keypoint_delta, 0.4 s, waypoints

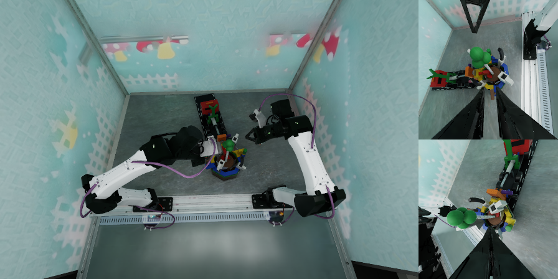R 160 677 381, -63 75 22, 72 46 51, 0. L -1 654 298, 64 70 31, 19 24 -95, 19. Camera 953, -1 88 48, 100 1 0

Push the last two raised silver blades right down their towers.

R488539546466462485457463493 L536528460522450558489454556
